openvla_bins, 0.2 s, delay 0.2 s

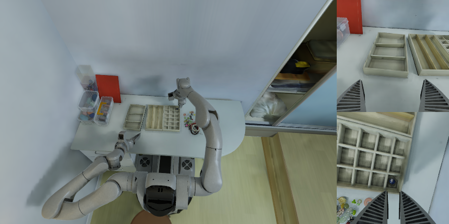R 92 -49 1418, 0 40 92, -12 -91 40, 23. L -270 161 1266, 8 -31 95, 100 2 -8, 119. Camera 1220, 1 -55 -84

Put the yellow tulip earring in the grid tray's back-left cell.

178 150 118 115 122 115 50 128 128 128 128 128 128 253
